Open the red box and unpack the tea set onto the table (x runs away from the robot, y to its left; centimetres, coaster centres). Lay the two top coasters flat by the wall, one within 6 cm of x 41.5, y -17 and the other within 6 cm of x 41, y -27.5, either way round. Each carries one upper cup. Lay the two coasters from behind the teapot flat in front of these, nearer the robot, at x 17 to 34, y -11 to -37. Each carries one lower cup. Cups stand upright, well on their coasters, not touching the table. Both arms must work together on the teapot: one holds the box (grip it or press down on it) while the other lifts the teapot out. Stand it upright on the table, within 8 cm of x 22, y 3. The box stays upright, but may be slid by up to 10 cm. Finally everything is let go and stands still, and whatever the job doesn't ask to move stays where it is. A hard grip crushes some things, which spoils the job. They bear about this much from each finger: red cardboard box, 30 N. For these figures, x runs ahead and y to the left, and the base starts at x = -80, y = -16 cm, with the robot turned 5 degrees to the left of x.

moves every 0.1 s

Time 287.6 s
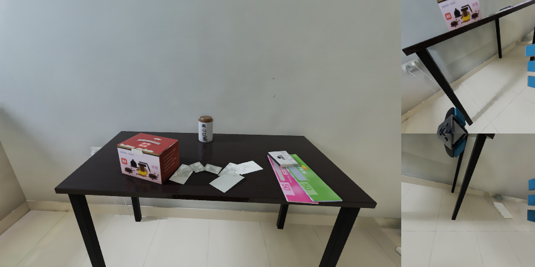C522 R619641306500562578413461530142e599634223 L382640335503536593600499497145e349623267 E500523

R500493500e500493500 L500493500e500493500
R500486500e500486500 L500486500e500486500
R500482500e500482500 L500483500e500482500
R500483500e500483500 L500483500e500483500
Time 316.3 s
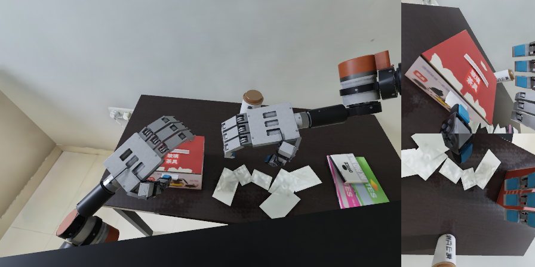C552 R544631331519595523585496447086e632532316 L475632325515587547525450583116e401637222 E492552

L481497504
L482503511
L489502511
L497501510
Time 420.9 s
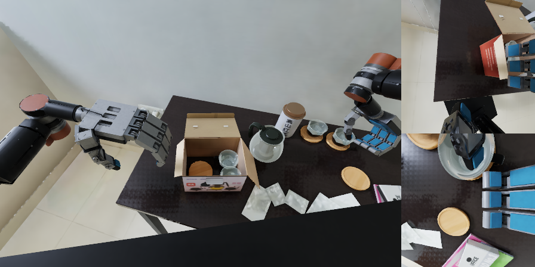C552 R658658363455582464416474547015e639555319 L450620320501600498594500534097e376596282 E492552

R500498500500501500515
R500499500500500500507
R500499501
hold
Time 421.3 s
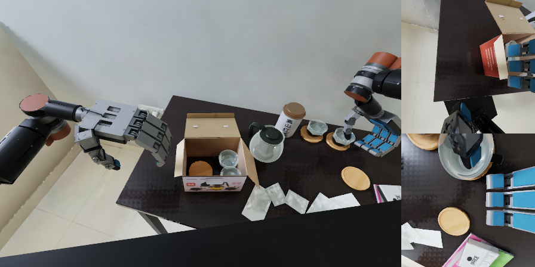C552 R658658363455582465416474547025e639554319 L450620320501600498594500534097e376596282 E492552

hold
hold
R499486499
R498471498
R490463500500497502500
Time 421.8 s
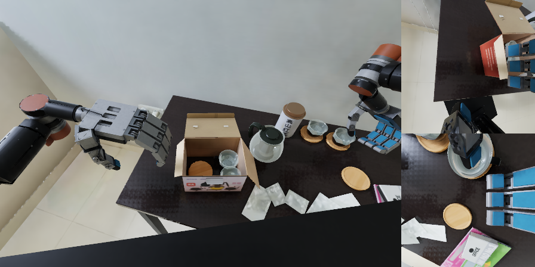C552 R657649362454581464415473546025e641548317 L450620320501600498594500534097e376596282 E492552

R481460501498494504500
R463460499495487508500
R447462497494481511500
R444464494492477511500
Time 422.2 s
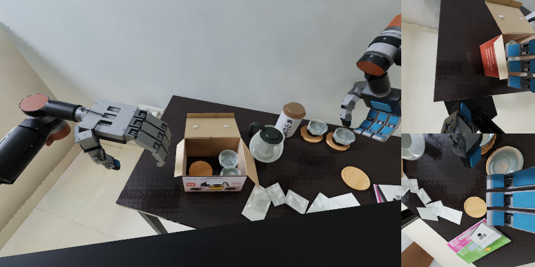C552 R639633360456571445410465528025e642536314 L450620320501600498594500534097e376596282 E492552

R444466492491473511500
R448468490491471511500
R452469488491470510500
R457470488491469508500
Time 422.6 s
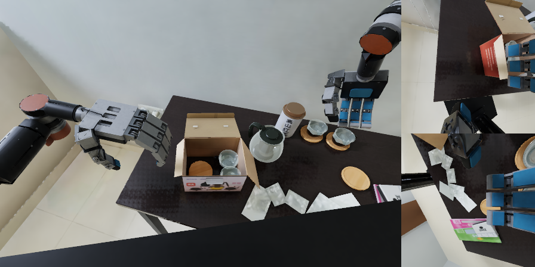C552 R616619355479554419412453492025e640528312 L450620320501600498594500534097e376596282 E492552

R462471487491467506500
R466475488492466506500
R469477490491465506500
R473481492492464505500
